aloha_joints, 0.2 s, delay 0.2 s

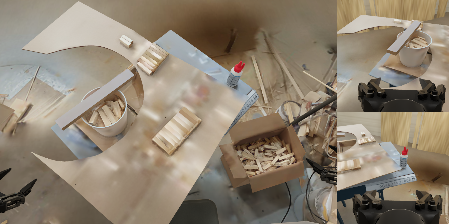R joints 42 -54 -65 124 55 -32 -51, 302 -443 251, 76 33 -57, 40 -92 1, 89. L joints 135 -48 -111 -123 -52 33 49, 296 442 240, 74 -33 -59, -40 -92 0, 89. Camera 116 24 961, 45 -3 -89, -6 -100 0
[2.355, -0.838, -1.945, -2.148, -0.904, 0.583, 0.853, 1.00, 0.741, -0.942, -1.136, 2.167, 0.969, -0.566, -0.898, 1.00]

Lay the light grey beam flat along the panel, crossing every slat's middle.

[2.333, -0.762, -1.893, -2.115, -0.940, 0.563, 0.836, 1.00, 0.741, -0.942, -1.136, 2.167, 0.969, -0.566, -0.898, 1.00]
